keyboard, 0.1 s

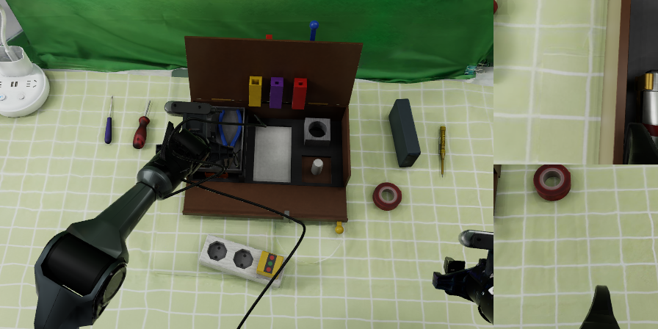R 354 852 213, 3 82 57, 100 1 -6, 47. L -95 958 472, 1 90 43, 100 0 -4, 23. Camera 1027, 0 91 42, 100 0 0

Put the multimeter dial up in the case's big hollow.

L> a1 r10 s3 x1
